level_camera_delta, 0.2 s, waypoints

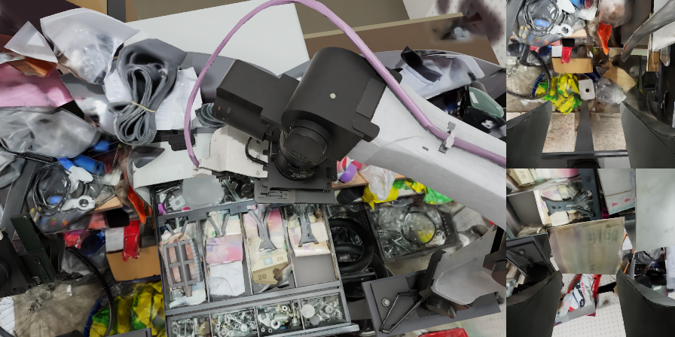R 65 539 199, -9 99 10, 2 -9 100, 54. L -346 571 108, -10 67 73, 98 -5 17, 68. Camera 1916, -3 93 37, 100 4 0

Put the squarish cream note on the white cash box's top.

R490505536499496497490 L500500500500500500501
